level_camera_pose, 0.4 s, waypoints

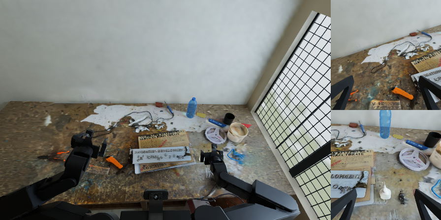R 308 886 514, -4 48 88, 100 -4 6, 89. L -319 639 430, -2 35 93, 95 30 -9, 99. Camera 1095, 3 71 70, 100 -4 0
R577721378496548588600496506089 L420660358498535593595530491099

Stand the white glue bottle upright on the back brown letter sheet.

R578731380497552585600499504089
